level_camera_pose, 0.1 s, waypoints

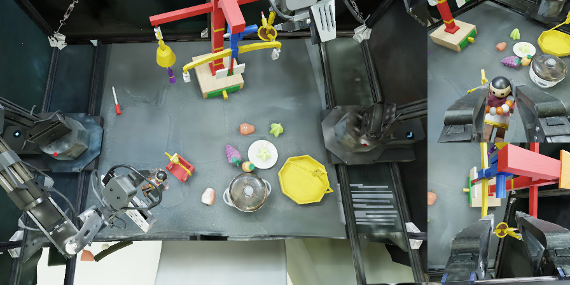R 127 416 396, -57 78 28, -28 -50 82, 28. L -130 599 96, 63 44 64, 72 -1 -70, 24. Camera 828, 0 96 29, 100 0 0
R532604349443578528472450582028 L467650274563544564572499430024

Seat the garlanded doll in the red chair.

R532604349444578528473451583028 L464660271552536578582504443000
